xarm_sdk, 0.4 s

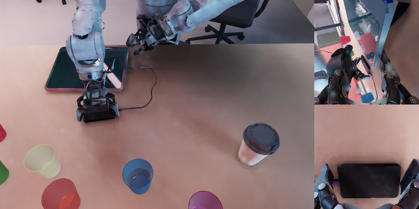R 545 -197 8, 49 7 -87, 18 -98 2, 121. L 228 -104 73, 23 -87 -44, -11 43 -90, 43. Camera 966 4 597, -64 -1 -77, 0 100 -1
right.set_servo_cartesian([544.9, -196.7, 8.5, 178.5, -29.3, 10.8])
right.set_gripper_position(850)
left.set_servo_cartesian([228.3, -104.0, 73.4, -116.1, 0.2, -165.2])
left.set_gripper_position(305)

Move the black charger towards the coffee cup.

right.set_servo_cartesian([544.7, -196.5, 2.7, 178.5, -29.3, 10.9])
left.set_gripper_position(295)
